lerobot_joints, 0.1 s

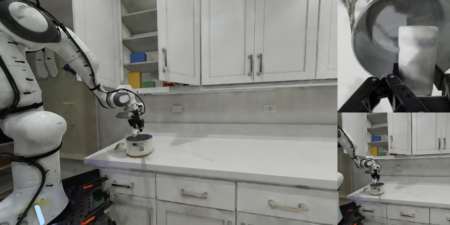R joints 29 -15 -8 -151 -4 155 -1, 460 185 176, 30 14 -94, -41 91 0, 45. Camera 153 -599 350, 61 79 -5, 79 -61 -2
{"j1.pos": 29.5, "j2.pos": -15.1, "j3.pos": -8.5, "j4.pos": -151.2, "j5.pos": -4.0, "j6.pos": 155.5, "j7.pos": -1.1, "grip.pos": 52}

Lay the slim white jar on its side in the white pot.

{"j1.pos": 30.0, "j2.pos": -6.6, "j3.pos": -8.9, "j4.pos": -146.0, "j5.pos": -2.2, "j6.pos": 151.8, "j7.pos": -2.1, "grip.pos": 6}
